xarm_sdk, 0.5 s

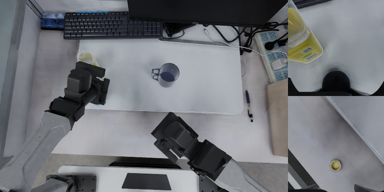R 169 -106 98, 24 27 -93, 75 -67 0, 74. L 363 202 78, 56 -18 -81, -30 -95 0, 54. Camera 200 17 807, 20 0 -98, 1 -100 0
right.set_servo_cartesian([169.2, -106.0, 98.1, -179.8, -21.3, 48.1])
right.set_gripper_position(850)
left.set_servo_cartesian([363.0, 201.6, 78.4, 180.0, -36.1, -17.3])
left.set_gripper_position(620)

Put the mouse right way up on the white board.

right.set_servo_cartesian([160.9, -97.1, 80.2, -180.0, -19.5, 49.7])
left.set_servo_cartesian([373.4, 204.9, 74.7, 180.0, -38.0, -15.4])
left.set_gripper_position(157)
